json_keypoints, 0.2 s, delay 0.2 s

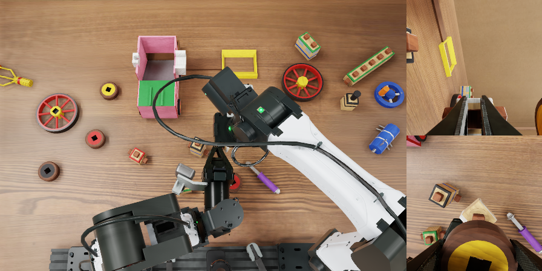R 263 -39 192, 22 11 -97, 3 -99 -11, 51. L 250 -8 120, 100 -3 -8, 8 -9 99, 13. Camera 20 23 905, 32 0 -95, -2 -100 -1
{"right": {"points": [236.1, -52.7, 307.8, 261.8, -4.0, 195.4, 263.9, -74.9, 187.8]}, "left": {"points": [129.9, -4.3, 129.3, 250.7, -9.5, 136.1, 248.3, -6.5, 103.7]}}

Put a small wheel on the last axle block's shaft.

{"right": {"points": [255.0, -55.5, 287.2, 271.4, -24.3, 171.5, 276.8, -54.3, 168.2]}, "left": {"points": [129.9, -4.1, 129.5, 250.3, -8.9, 130.0, 248.7, -7.1, 110.1]}}
